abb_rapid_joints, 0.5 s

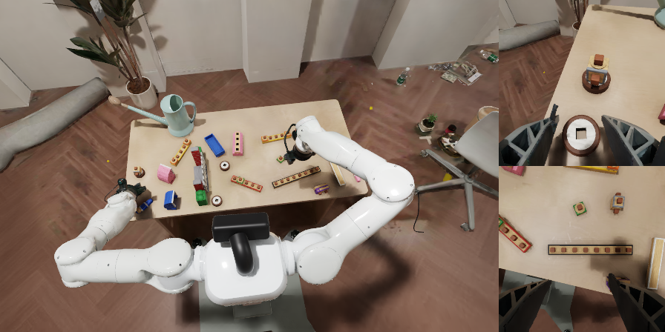R joints 43 -37 -47 -104 151 59 -40, 422 -244 251, 13 4 -99, 30 -95 0, 60. L joints 24 -4 15 -91 -101 2 15, 439 523 67, 69 17 -71, 24 -97 0, 46. Camera -138 -21 1304, 46 -1 -89, -6 -100 -2
T_ROB_R: MoveAbsJ [42.8,-36.6,-47.4,-103.7,150.7,58.8,-39.7], vmax, fine, tool0;
T_ROB_R: g_MoveTo 60.2;
T_ROB_L: MoveAbsJ [24.4,-3.9,15.3,-90.5,-100.6,2.5,15.0], vmax, fine, tool0;
T_ROB_L: g_MoveTo 45.6;

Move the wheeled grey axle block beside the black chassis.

T_ROB_R: g_MoveTo 60.5;
T_ROB_L: MoveAbsJ [26.1,-6.4,16.4,-88.5,-102.4,-0.5,15.9], vmax, fine, tool0;
T_ROB_L: g_MoveTo 72.3;
